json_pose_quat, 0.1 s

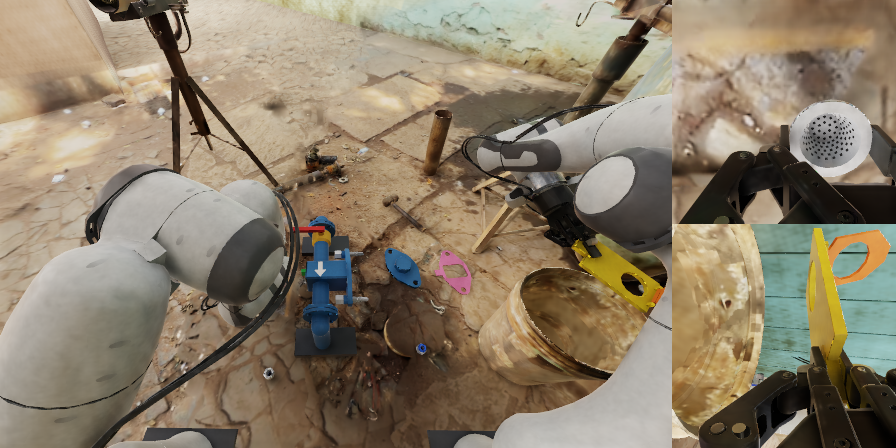R 380 -569 441, -96 -18 -20, -20 -4 98, 13. L 436 245 44, 2 1 -100, -100 1 -2, 62. Camera 60 -12 919, 64 1 -76, 1 -100 -1
{"right": {"position": [0.380, -0.569, 0.441], "rotation": [0.484, 0.597, -0.494, -0.406], "gripper": 0.013}, "left": {"position": [0.436, 0.245, 0.044], "rotation": [0.008, -0.704, 0.711, -0.003], "gripper": 0.062}}

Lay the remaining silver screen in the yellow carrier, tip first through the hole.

{"right": {"position": [0.404, -0.531, 0.434], "rotation": [0.445, 0.553, -0.537, -0.456], "gripper": 0.000}, "left": {"position": [0.433, 0.243, 0.081], "rotation": [0.000, -0.705, 0.709, 0.000], "gripper": 0.023}}
